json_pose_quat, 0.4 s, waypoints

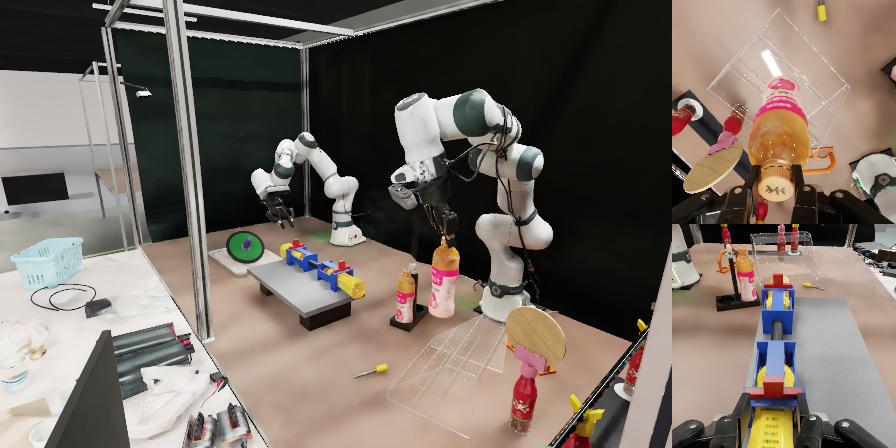R 511 -248 267, -3 82 -58, 100 4 1, 41. L 546 660 455, -32 13 -94, -43 -90 2, 30. Camera 1284 1222 755, -56 -78 -28, -82 58 0
{"right": {"position": [0.511, -0.248, 0.267], "rotation": [0.328, -0.613, -0.643, -0.323], "gripper": 0.041}, "left": {"position": [0.546, 0.660, 0.455], "rotation": [0.028, -0.959, 0.221, 0.173], "gripper": 0.030}}

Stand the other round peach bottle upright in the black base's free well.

{"right": {"position": [0.508, -0.257, 0.270], "rotation": [0.320, -0.618, -0.649, -0.306]}, "left": {"position": [0.474, 0.629, 0.456], "rotation": [0.031, -0.972, 0.168, 0.163], "gripper": 0.000}}
